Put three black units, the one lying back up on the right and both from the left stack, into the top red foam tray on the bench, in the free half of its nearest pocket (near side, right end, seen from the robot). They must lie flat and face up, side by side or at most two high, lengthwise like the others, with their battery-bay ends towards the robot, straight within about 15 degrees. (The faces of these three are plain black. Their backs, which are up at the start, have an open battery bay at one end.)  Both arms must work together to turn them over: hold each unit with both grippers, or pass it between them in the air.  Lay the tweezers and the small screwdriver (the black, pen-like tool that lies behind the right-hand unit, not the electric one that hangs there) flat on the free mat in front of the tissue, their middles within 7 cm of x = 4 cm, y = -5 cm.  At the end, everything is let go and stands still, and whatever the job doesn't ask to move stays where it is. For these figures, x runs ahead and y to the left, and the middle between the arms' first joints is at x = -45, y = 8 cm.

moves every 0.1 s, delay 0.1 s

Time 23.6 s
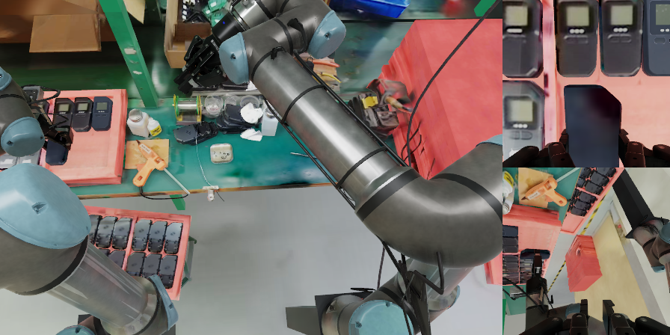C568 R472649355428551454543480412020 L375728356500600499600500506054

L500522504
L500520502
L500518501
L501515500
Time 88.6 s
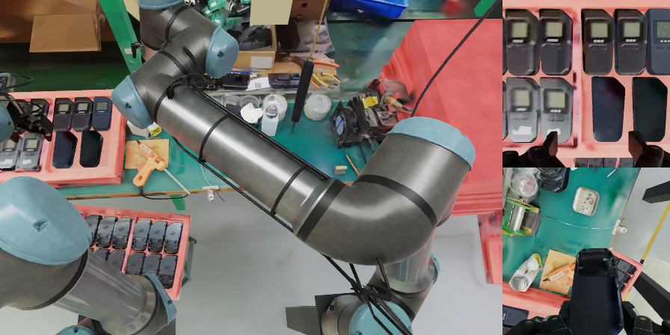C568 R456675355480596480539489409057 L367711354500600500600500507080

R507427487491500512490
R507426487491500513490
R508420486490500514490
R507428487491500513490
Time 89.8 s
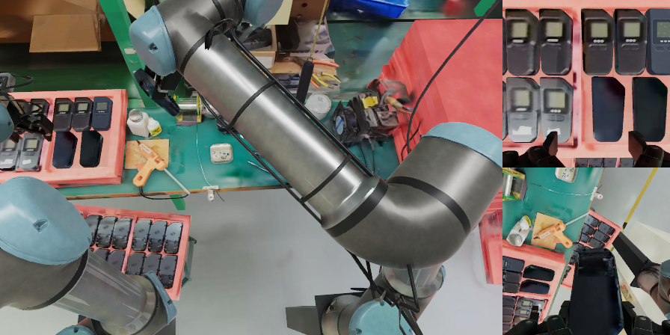C568 R459644350462586467542484411057 L367711354500600500600500507080

R500496499
R500496499
R500496499
R500496499
R500496499
R500497499
hold
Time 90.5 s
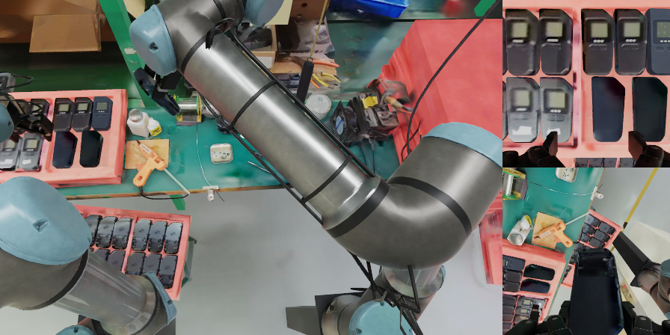C568 R459643350462586467542484411057 L367711354500600500600500507080

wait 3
L502500501
L507502503502501498500
L515505506504502495500
L525508511507504492500
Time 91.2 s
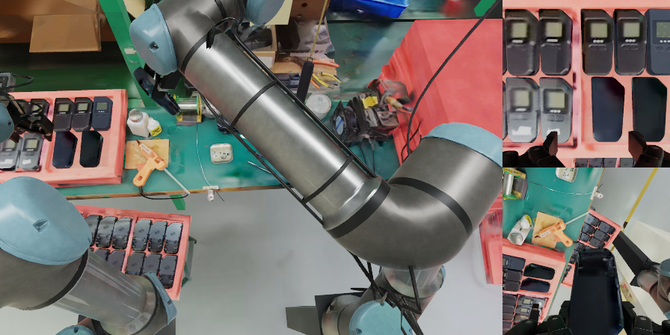C568 R459642350462586467542485411057 L368712354501600501600499507080

L536511515510506489500
L547511519513507486500
L557510523517509483500
L566508526520510481500
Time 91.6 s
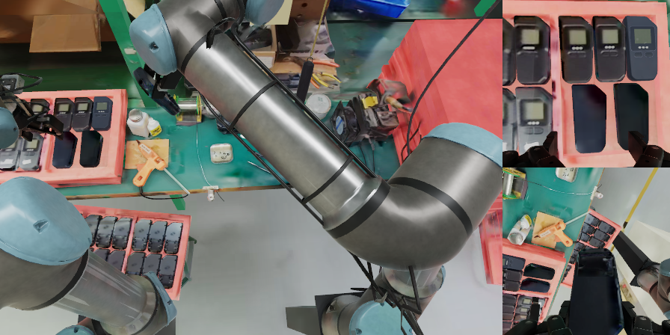C568 R459643350462586467542484411057 L377715358511599509599489501080

L574504528523511479500
L581499528526512477500
L586492528528513476500
L590484526531513474500
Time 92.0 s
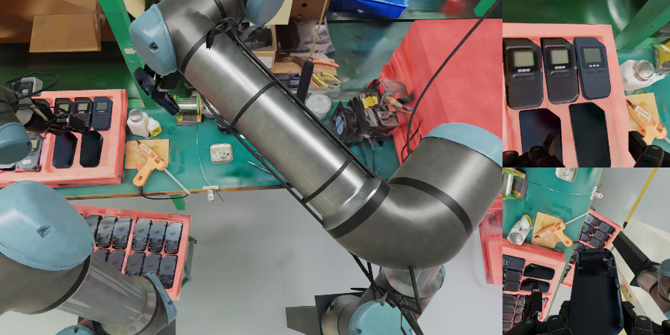C568 R459643350462586467542484411057 L395716364531592525595471489080

L592475523533514474500
L593466519535513473500
L592457513537513473500
L589448507539512473500
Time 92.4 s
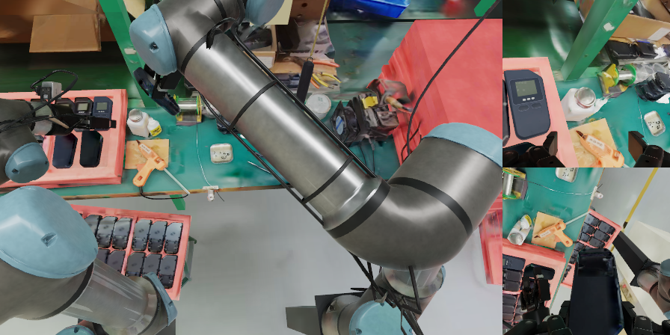C568 R459643350462586467542484411057 L417711370553573543584457469080

L584441500540512474500
L578434493540511474500
L572429485540510475500
L564426478539508476500
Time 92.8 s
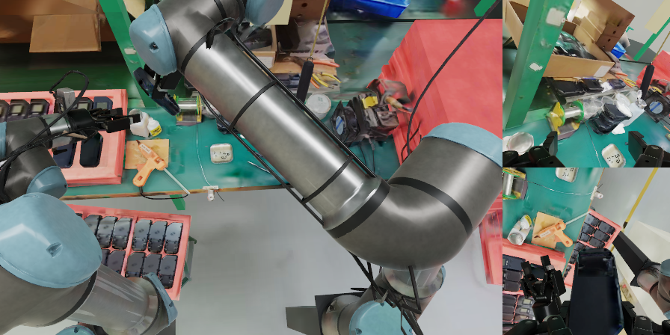C568 R459643350462586467542484411057 L438697370572542556570453446080

L557425472539507476500
L549425467537505477500
L541427463536504478500
L533431460533503480500
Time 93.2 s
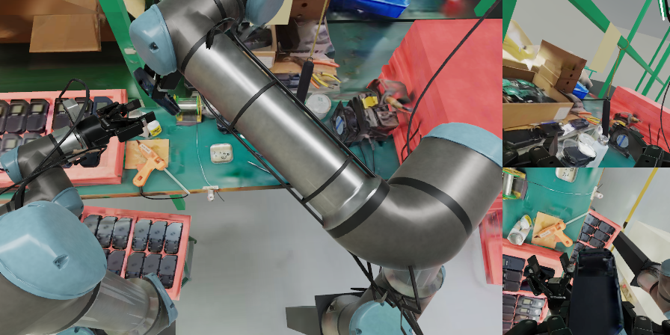C568 R459643350462586467542484411057 L451680363580508559557460429080

L527436459531502482500
L521442459528502483500
L517449461524501485500
L512457465520501487500
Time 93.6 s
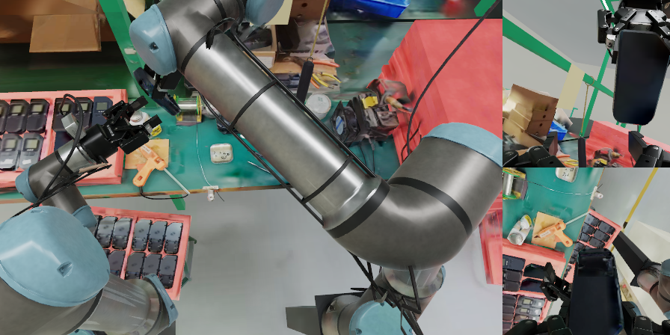C568 R459643350462586467542484411057 L457665354580481557550470419080

L509466471516500490500
L506475478512500493500
L504483485508500496500
L502490491505500498500
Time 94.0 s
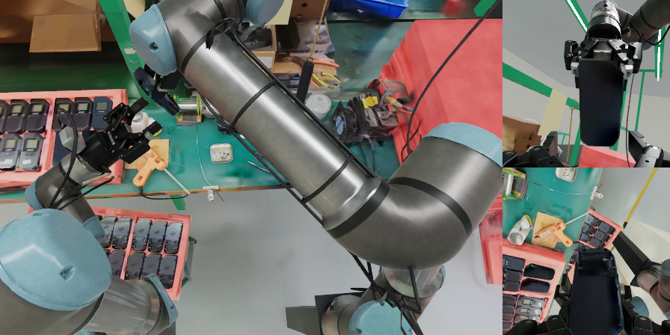C568 R459643350462586467542484411057 L459657347578468553548476416080

L501494495
L501497497
L501498498
hold
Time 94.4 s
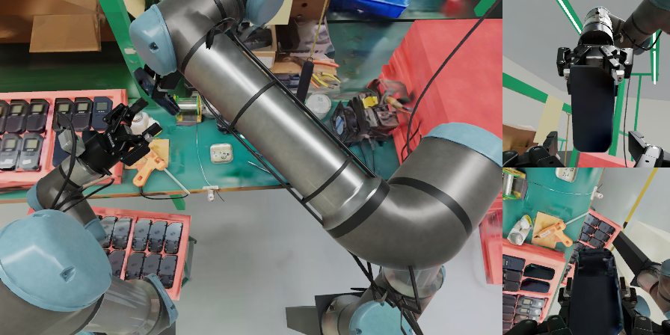C568 R459643350462586467542484411057 L459656346578466553548478415080

L503496502500500500490
L506493504500500500490
L512486510500500500490
L518480514
